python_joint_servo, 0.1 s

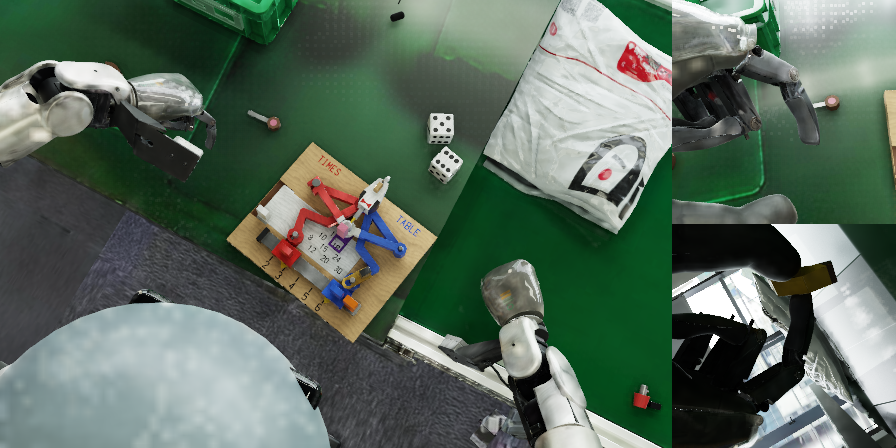R joints -45 -26 76 -53 79 -5 1, 452 -254 -16, 46 -32 -83, 59 81 1, 8, tips 89 106 103, 39 128 129, 15 103 70, -4 109 76, -20 104 68. L joints -38 49 -42 -91 -12 -37 -1, 387 277 170, -25 -33 -91, -91 39 11, 34, tips 95 -104 97, 41 -147 134, 15 -102 70, -3 -112 70, -17 -107 70. Camera 141 -94 1157, 24 13 -96, 47 -88 0
right.servo_j([-0.783, -0.454, 1.324, -0.932, 1.379, -0.091, 0.023])
right.gripper.move(0.008)
right.move_thumb(0.089, 0.106, 0.103)
right.move_index(0.039, 0.128, 0.129)
right.move_middle(0.015, 0.103, 0.070)
right.move_ring(-0.004, 0.109, 0.076)
right.move_little(-0.020, 0.104, 0.068)
left.servo_j([-0.662, 0.852, -0.734, -1.582, -0.202, -0.650, -0.025])
left.gripper.move(0.034)
left.move_thumb(0.095, -0.104, 0.097)
left.move_index(0.041, -0.147, 0.134)
left.move_middle(0.015, -0.102, 0.070)
left.move_ring(-0.003, -0.112, 0.070)
left.move_little(-0.017, -0.107, 0.070)

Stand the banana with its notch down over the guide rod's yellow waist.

right.servo_j([-0.784, -0.488, 1.261, -1.032, 1.256, -0.057, -0.043])
right.gripper.move(0.000)
left.servo_j([-0.628, 0.759, -0.701, -1.536, -0.126, -0.589, 0.001])
left.gripper.move(0.031)
left.move_thumb(0.096, -0.103, 0.097)
